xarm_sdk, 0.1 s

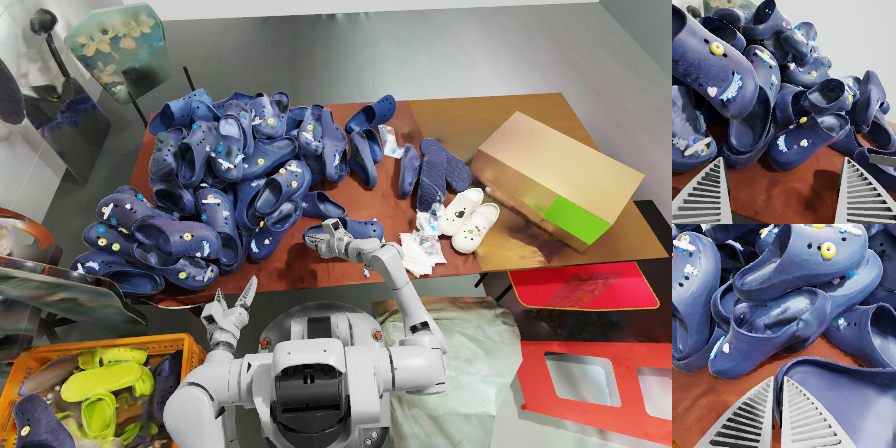R 554 15 143, 56 58 -59, 60 -78 -20, 7. L 354 254 206, 93 -1 -36, 12 -93 34, 119. Camera -146 -40 1298, 55 -4 -84, -7 -100 -1
right.set_servo_cartesian([554.5, 15.4, 142.8, -161.3, -51.2, 22.8])
right.set_gripper_position(51)
left.set_servo_cartesian([354.3, 253.7, 205.6, 136.6, -60.0, 46.6])
left.set_gripper_position(840)

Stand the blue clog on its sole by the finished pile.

right.set_servo_cartesian([545.0, 35.6, 137.1, -162.3, -51.0, 23.4])
right.set_gripper_position(0)
